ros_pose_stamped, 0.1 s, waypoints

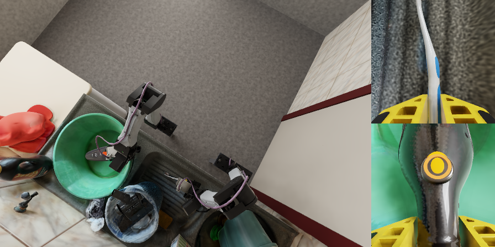R 228 -293 151, 18 -28 -94, -76 -64 4, 36. L 217 73 49, 2 -53 -85, -100 -7 2, 11. Camera 62 -24 1149, -13 -8 -99, -54 84 0
right_pose: {position: {x: 0.2276, y: -0.2925, z: 0.1507}, orientation: {x: 0.895, y: -0.412, z: 0.142, w: 0.089}}
right_gripper: {position: 0.0362}
left_pose: {position: {x: 0.2168, y: 0.0727, z: 0.0494}, orientation: {x: 0.705, y: -0.654, z: 0.193, w: 0.195}}
left_gripper: {position: 0.0107}

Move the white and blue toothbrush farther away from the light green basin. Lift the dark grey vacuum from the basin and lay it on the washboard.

right_pose: {position: {x: 0.2190, y: -0.2982, z: 0.2135}, orientation: {x: 0.869, y: -0.418, z: 0.232, w: 0.125}}
right_gripper: {position: 0.0000}
left_pose: {position: {x: 0.2063, y: 0.1043, z: 0.0459}, orientation: {x: 0.682, y: -0.681, z: 0.183, w: 0.194}}
left_gripper: {position: 0.0000}
